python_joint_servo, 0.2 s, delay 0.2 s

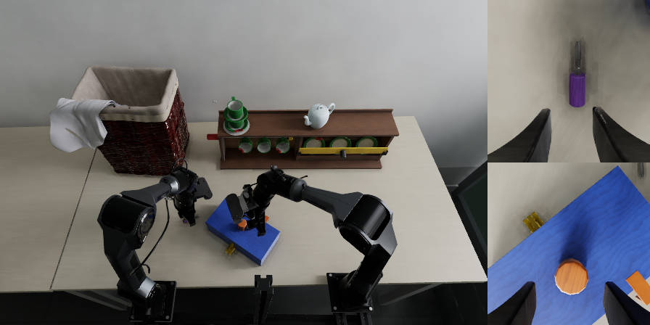R joints 47 103 -68 23 51 -71, 204 10 127, -7 35 -93, 97 23 1, 51. L joints -24 105 -55 10 53 37, 267 221 60, -5 17 -98, -91 -40 -3, 31. Camera -158 4 998, 55 0 -83, -3 -100 -3
right.servo_j([0.821, 1.804, -1.184, 0.398, 0.890, -1.236])
right.gripper.move(0.051)
left.servo_j([-0.414, 1.830, -0.961, 0.177, 0.920, 0.640])
left.gripper.move(0.031)

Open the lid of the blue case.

right.servo_j([0.872, 1.518, -0.808, 0.551, 0.450, -1.097])
right.gripper.move(0.052)
left.servo_j([-0.240, 1.551, -0.892, 0.074, 0.958, 0.421])
left.gripper.move(0.032)
